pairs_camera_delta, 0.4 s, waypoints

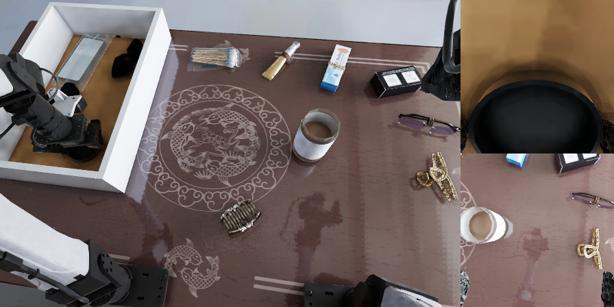R 292 -85 312, 8 -4 100, 100 6 -8, 94. L -363 -16 629, 4 41 91, 99 -11 0, 94. Camera 571, -4 -41 -91

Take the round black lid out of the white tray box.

L: position x=+0 y=+0 z=+1 rotation rx=+0.1 ry=-0.2 rz=+0.1 grip=-4
